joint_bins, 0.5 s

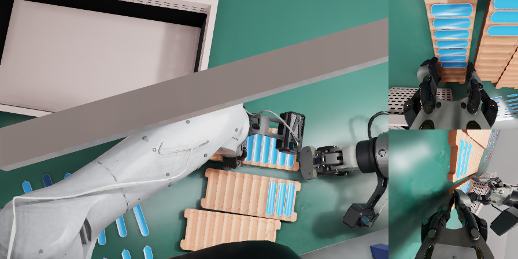R joints -73 -26 37 -81 -153 20 -44, 275 -239 21, 13 80 -58, 9 58 81, 0. L joints 25 -102 5 -48 48 -42 -47, 338 -135 24, -8 -21 -97, -93 36 0, 63. Camera 205 -17 1186, 15 -4 -99, -23 -97 0

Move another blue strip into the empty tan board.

128 128 128 128 128 128 128 0 128 127 128 128 128 129 127 107
